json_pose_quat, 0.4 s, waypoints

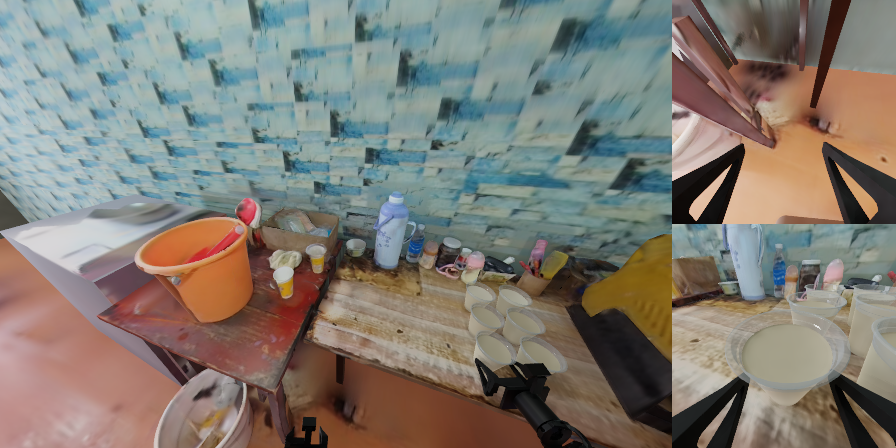R 427 -394 51, 97 2 -22, 2 -100 0, 88. L 376 162 -301, 79 10 -61, 1 -99 -14, 90. Base. Camera 148 60 657, 88 0 -48, 0 -100 0
{"right": {"position": [0.427, -0.394, 0.051], "rotation": [0.006, -0.781, -0.011, -0.624], "gripper": 0.088}, "left": {"position": [0.376, 0.162, -0.301], "rotation": [0.066, -0.897, 0.024, -0.437], "gripper": 0.090}, "base": [0.000, 0.000, 0.000]}

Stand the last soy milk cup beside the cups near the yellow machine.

{"right": {"position": [0.366, -0.395, 0.064], "rotation": [0.005, -0.783, -0.009, -0.622], "gripper": 0.090}, "base": [0.000, 0.000, -0.001]}
